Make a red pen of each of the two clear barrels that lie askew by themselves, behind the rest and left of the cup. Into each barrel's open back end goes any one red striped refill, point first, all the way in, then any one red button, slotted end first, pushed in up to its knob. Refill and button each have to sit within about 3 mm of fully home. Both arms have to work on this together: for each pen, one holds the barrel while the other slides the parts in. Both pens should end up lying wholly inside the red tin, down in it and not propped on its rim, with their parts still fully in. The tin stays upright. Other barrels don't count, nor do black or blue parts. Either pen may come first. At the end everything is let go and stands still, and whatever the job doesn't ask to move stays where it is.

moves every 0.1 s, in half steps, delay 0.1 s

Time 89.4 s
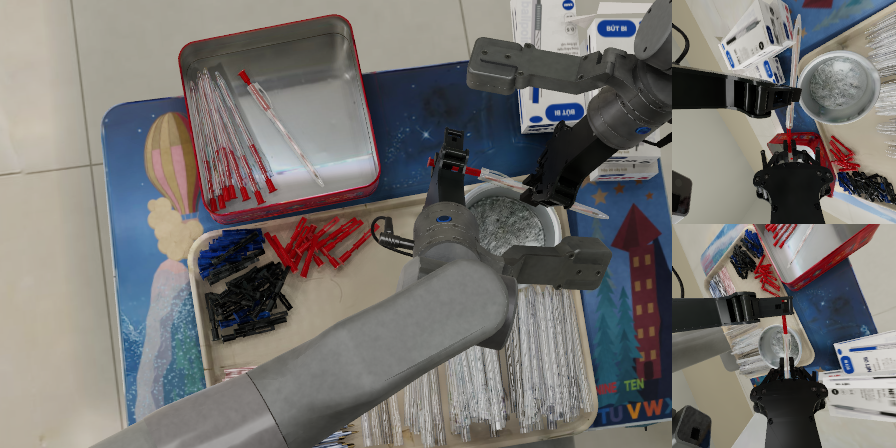C581 R546777303463589472523538590009e611673268 L525774310506581559478558422006e455707231

hold
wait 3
L500502497
L499502496
hold
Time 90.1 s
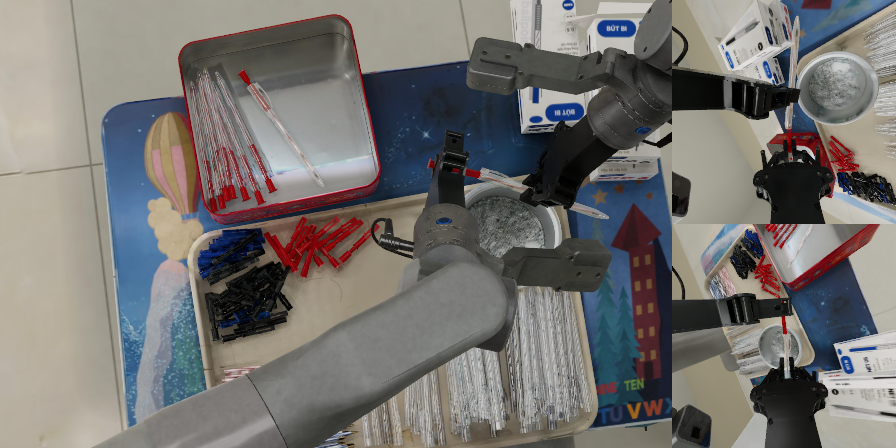C581 R546777303463589472522538590009e611673268 L525774309506581559478558422006e454707231

hold
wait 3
L501500502500504503495
L507500502501508507495
L511500501500512510495
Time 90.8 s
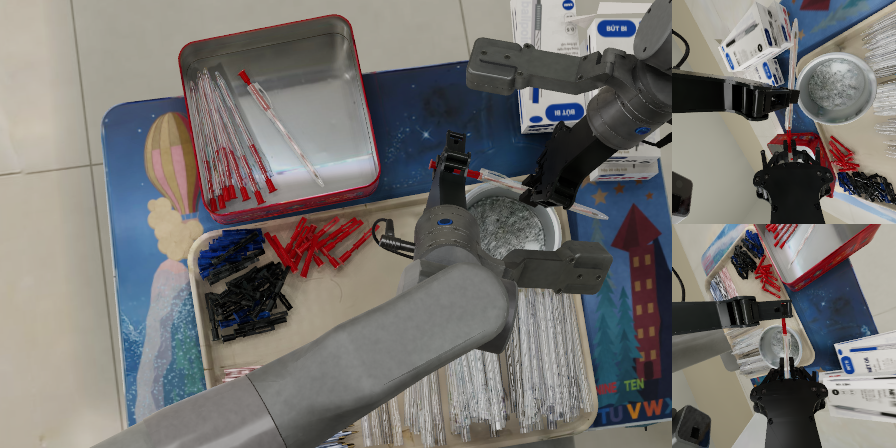C581 R546777303463589472522538590009e611673268 L525774309506581559476558422006e454706232

L514498502499512508495
L517498499501508504495
L519500498
L516500498
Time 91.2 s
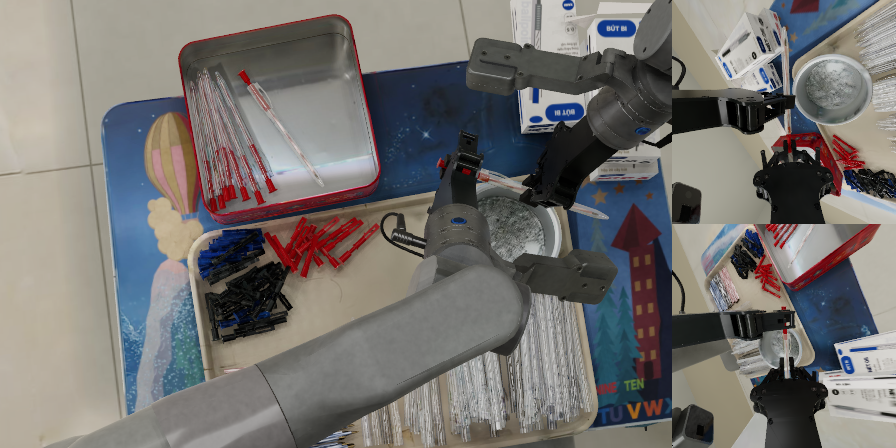C581 R546777303463589472522538590009e611673268 L528774309506581558469557424006e455706234

L512500499
L507500499
L506498501
hold
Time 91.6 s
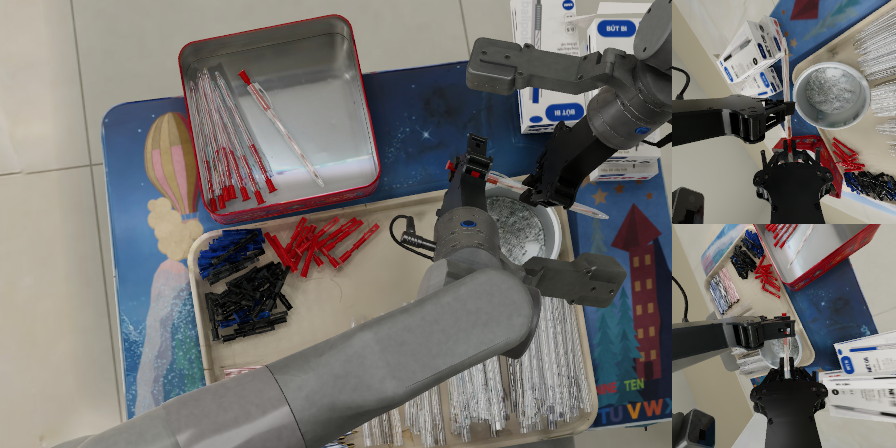C581 R546777303463589472522538590009e611673268 L529774309506581558468557424006e457706234

hold
hold
L501498502500500500514
L501500502500500500506
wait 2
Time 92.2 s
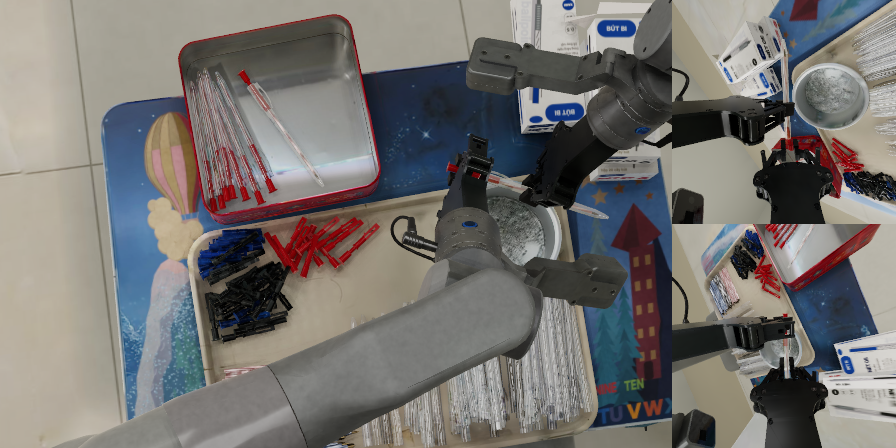C581 R546777303463589472522538590009e611673268 L530775308506581558468557424012e457706234

L500496503
L500496503
hold
L496488495
L493478488
L460488498
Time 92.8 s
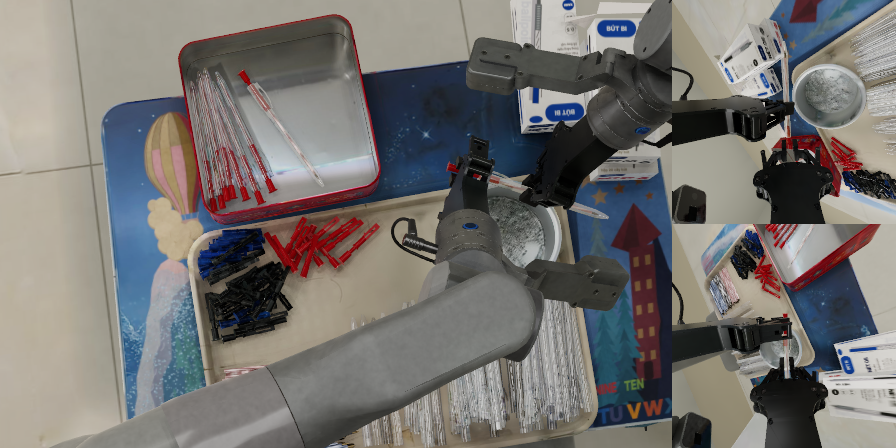C581 R546777303463589472522538590009e611673268 L530773307506581558468557424012e456706234

L429502510
L446520519
L484528522
L510520510
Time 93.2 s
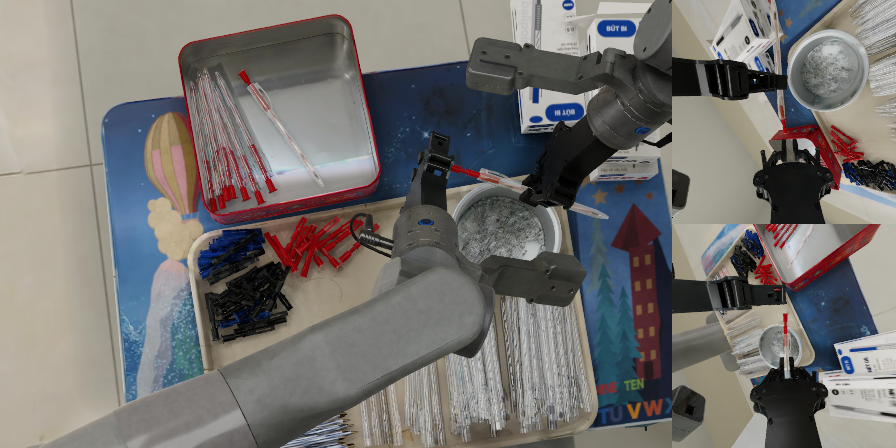C581 R546777303463589472522538590009e611673268 L521775310506581558468557424012e450705233

L517508499
L523500494
L522500493
L519500492
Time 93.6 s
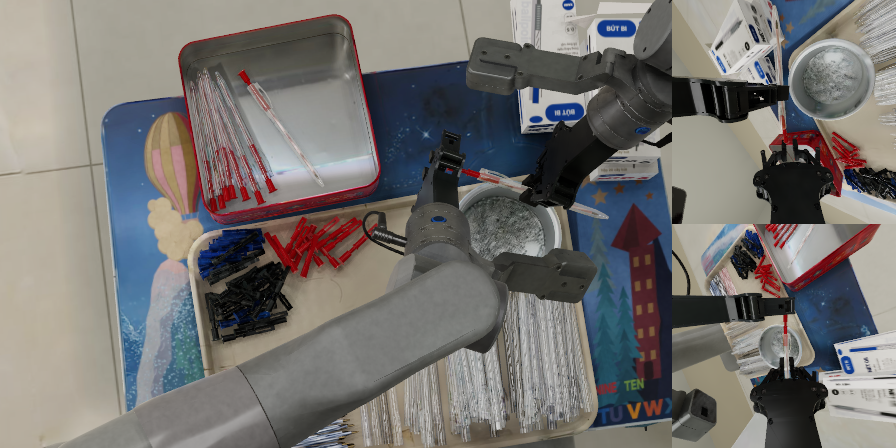C581 R546777303463589472522538590009e611673268 L524776310506581558468557424012e453706233

L518502494
L510500497
hold
hold
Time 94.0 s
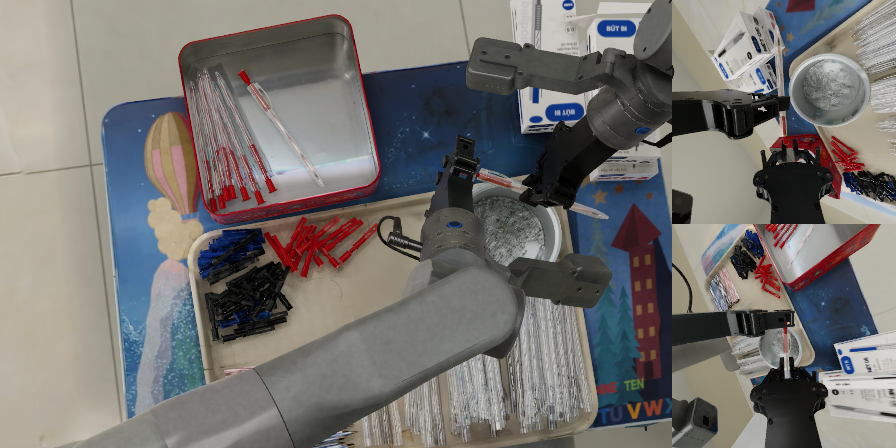C581 R546777303463589472522538590009e611673268 L527776309506581558468557424012e454706233

hold
L469488499
L439476500497500500500
R465498514506512498493 L410476479489494493500
R433498527512522496493 L398476458482488486500
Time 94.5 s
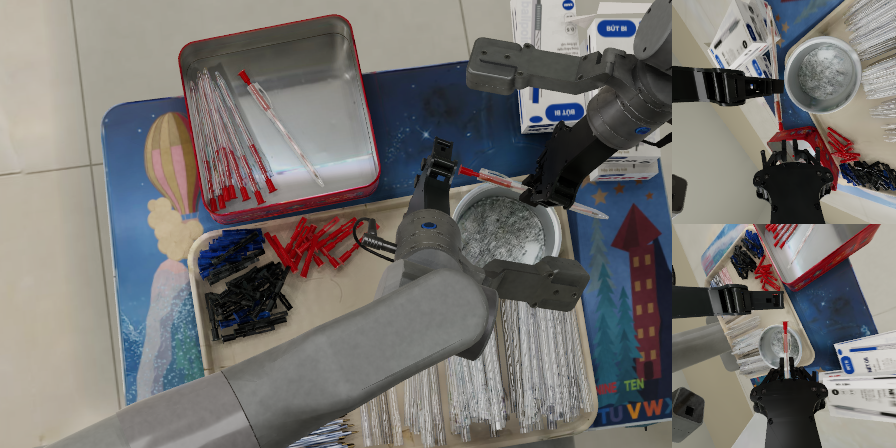C581 R545777304463589474525536590009e610674268 L519773307507582556469555423012e447705231

R397496530514528499493 L392484437478486484500
R383496536516534498493 L395484435476484483500
R376496536516536498493 L394490433475484481500
R373496533516536500493 L391492436476484483500
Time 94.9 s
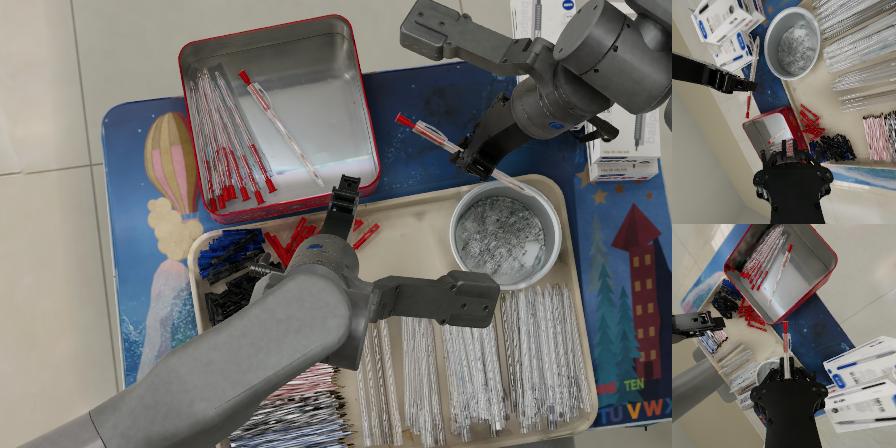C581 R526776314463593494547523585009e603681267 L499770294513590542484544412012e427700221

R373502533516538500493 L385500438476484483500
R375508535516540498493 L384506443476484483500
R388518532514538499493 L378514451476482486500
R399524526513534500493 L379520455476484486500
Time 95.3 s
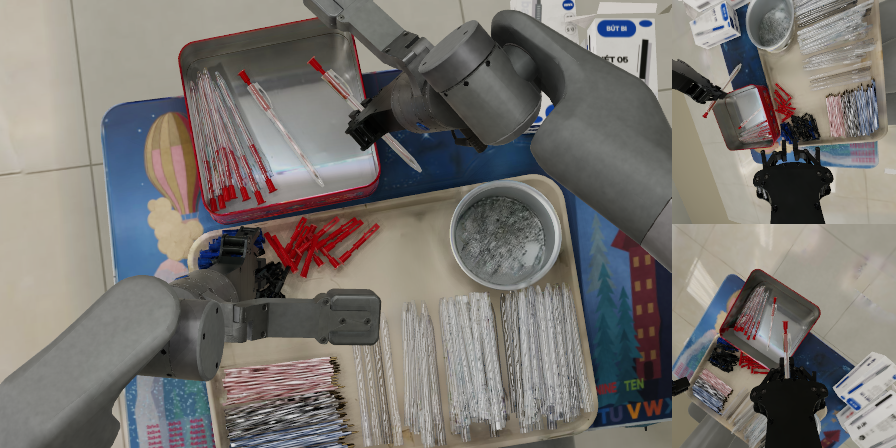C581 R502776324467593518569510571009e583695262 L477770281522594527499528404012e412691207

R430526521509528498493 L377528459476484486500
R447520511504520499493 L376532462476484486500
R478512504502510499493 L390528467480486488500
R492506496e499494508 L401526471483486491500
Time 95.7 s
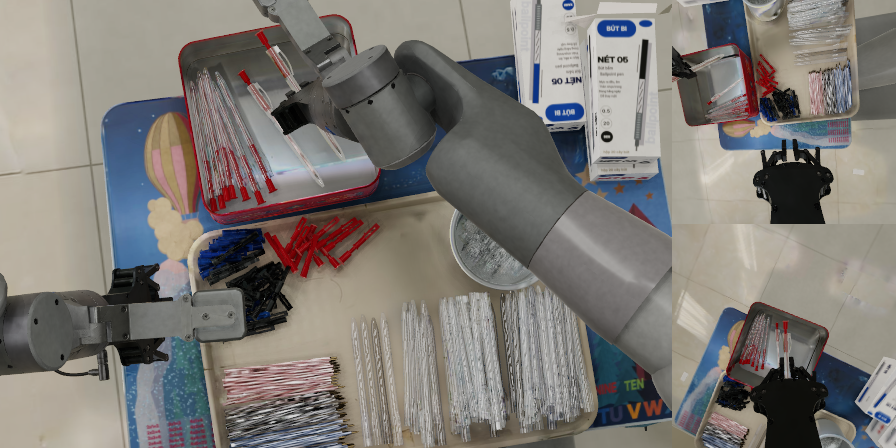C581 R488779329472591530581505558009e566699259 L455776273532594513512510401012e403681199

R502506496e511494511 L427518478487490493500
R507502502 L445514485491492495500
L471506492496496498500
L486502498
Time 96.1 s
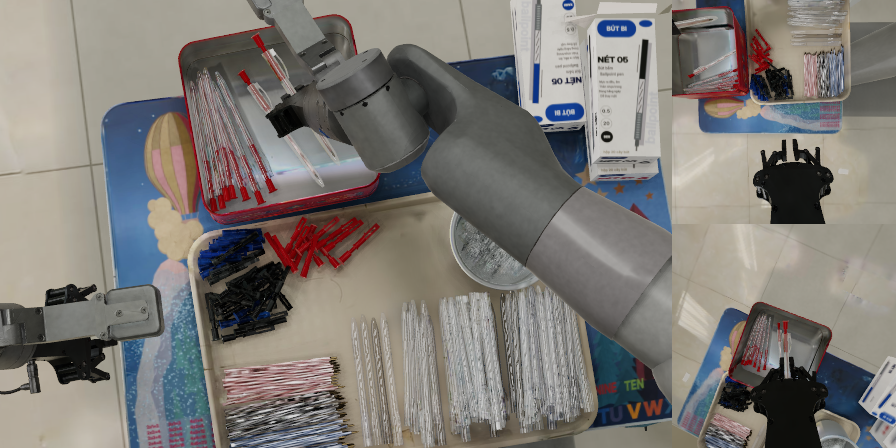C581 R488780329472591530581506558009e566698260 L442779268537593507518500402012e401677198

hold
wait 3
R498532501504500502493
R498566501508500504493
R503582495508498504493
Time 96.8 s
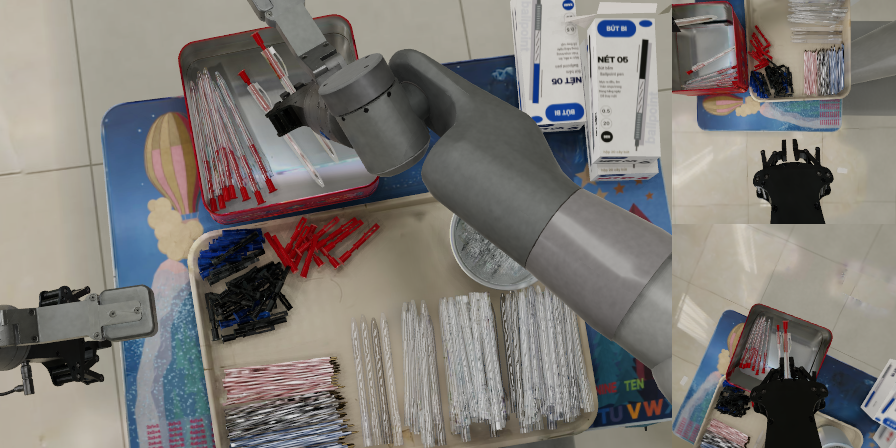C581 R488784330471590533581505558009e565698260 L441779268537593507519500402012e401677198

R504578492505498503493
R502562493
R500544497
R497532505
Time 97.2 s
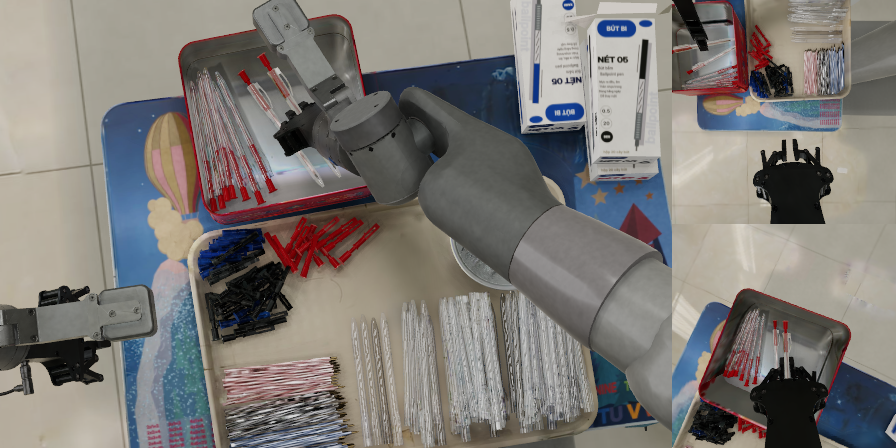C581 R488797329469588535581505559009e560698259 L441779268537593507519500402012e401677198

R498534504
R500522500
R503508498
R503504498
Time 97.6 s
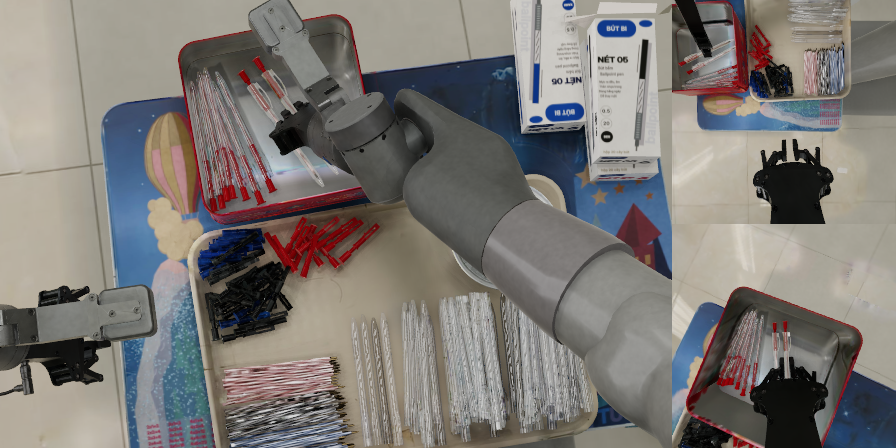C581 R487801330469588536581505559009e554695260 L441779268537593507519500402012e401677198

R503504498
R503504498
R503504498
R503504498
R503504498
R503502498
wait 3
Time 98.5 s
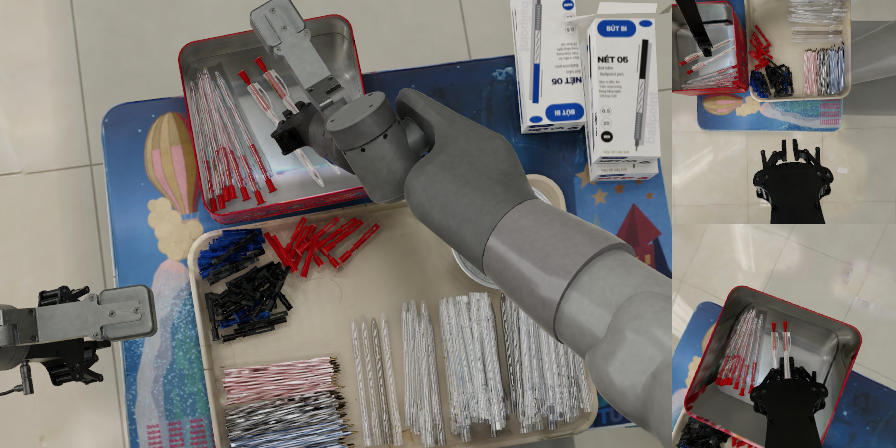C581 R487802330469588535581505559009e554695260 L441779268537593507519500402012e401677198

hold
R499500498500500500514
R499500498500500500509
R499500498501500502505
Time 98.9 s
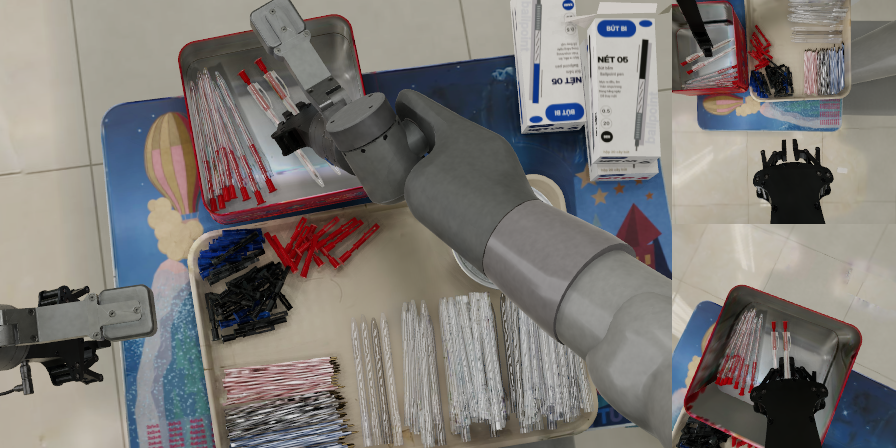C581 R487802330469588535581505559014e554696260 L441779268537593507519500402012e401677198

hold
hold
hold
R500474500
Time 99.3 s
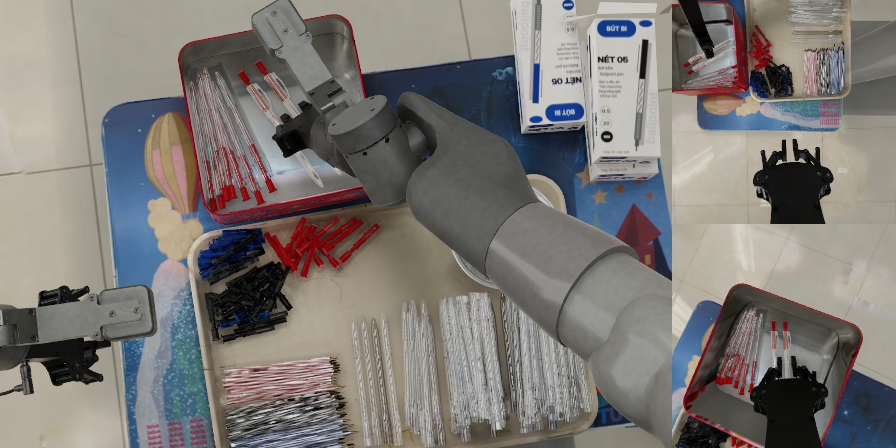C581 R487802330469588536581505559017e556696260 L441779268537593507519500402012e401677198

R503450498
R505424491
R509410483
R510416484
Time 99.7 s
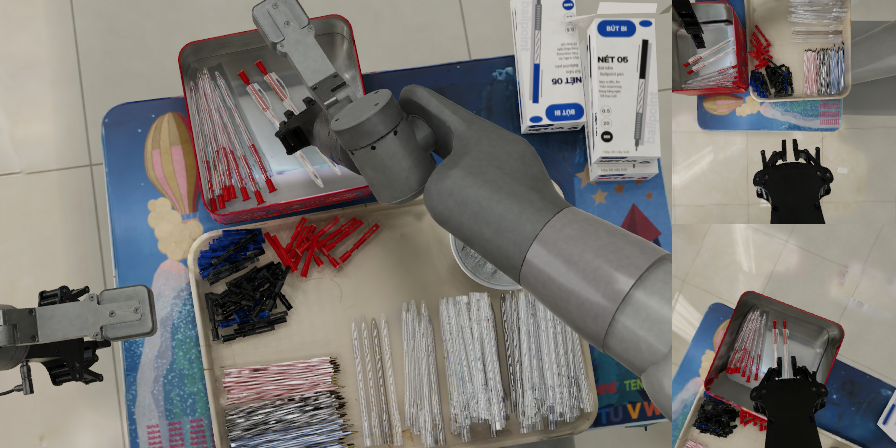C581 R489789327470588536581504559017e567699258 L441779268537593507519500402012e401677198

R509426485
R507444489
R504456492
R503478498
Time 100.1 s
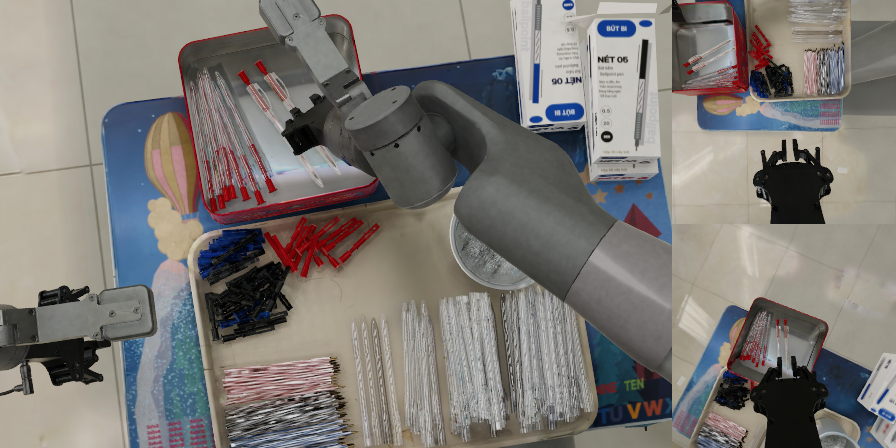C581 R491778325469588536581504559017e574701255 L441779268537593507519500402012e401677198

R500492500
hold
hold
hold
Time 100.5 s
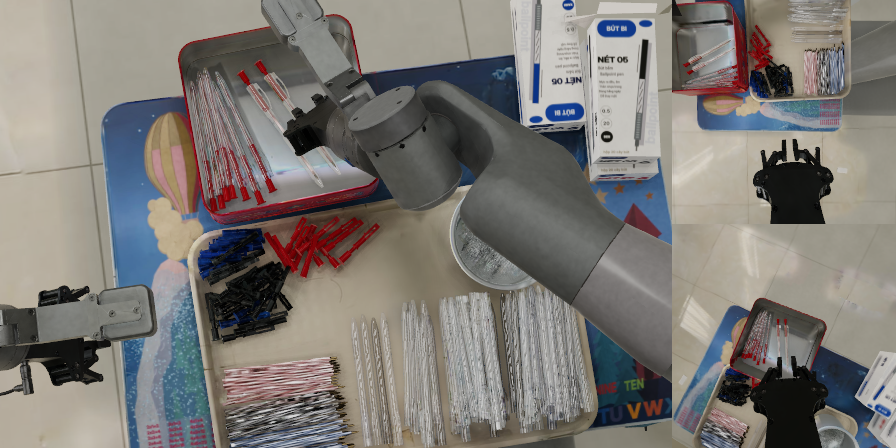C581 R492776325469588536581505559017e575701254 L441779268537593507519500402012e401677198

hold
hold
hold
hold
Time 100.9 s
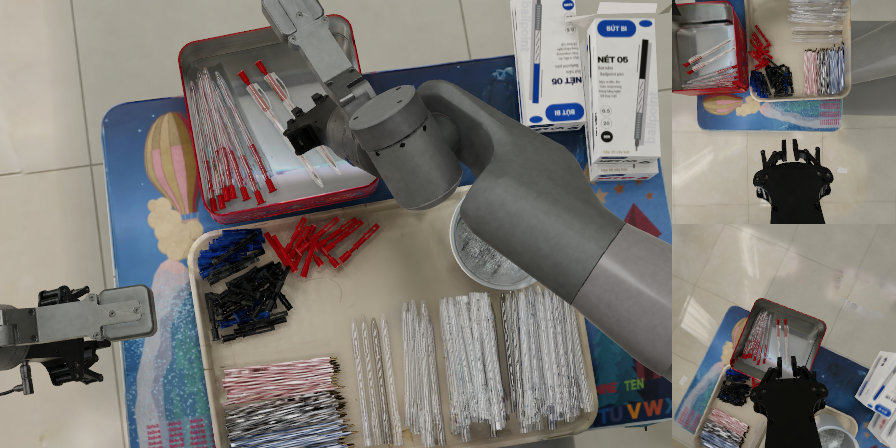C581 R491776325469588536581505559017e575701254 L441779268537593507519500402012e401677198

hold
hold
hold
hold
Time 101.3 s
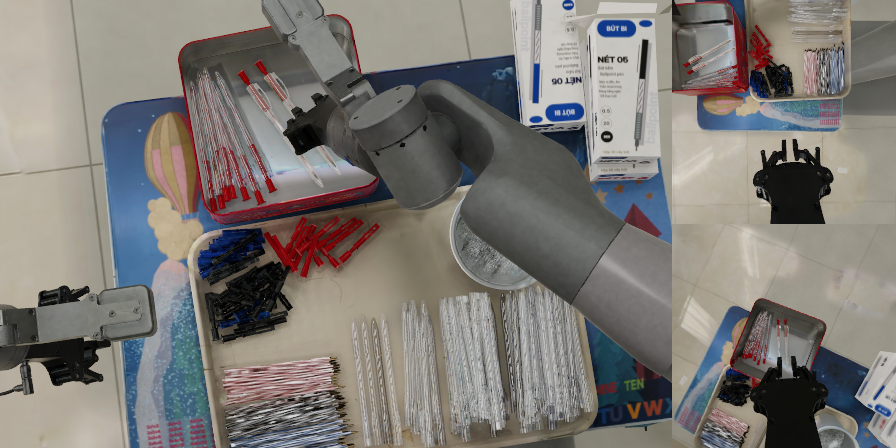C581 R491776325469588536581505559017e575701254 L441779268537593507519500402012e401677198

hold
hold
hold
hold
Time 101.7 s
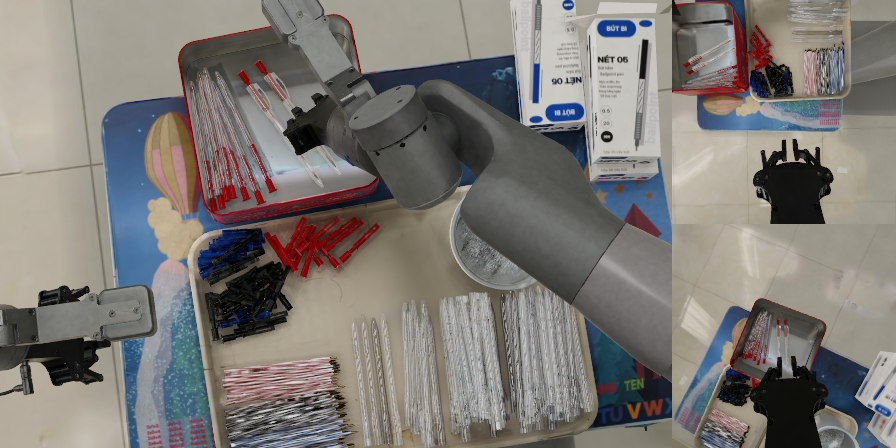C581 R491776325469588536581505559017e575701254 L441779268537593507519500402012e401677198

done
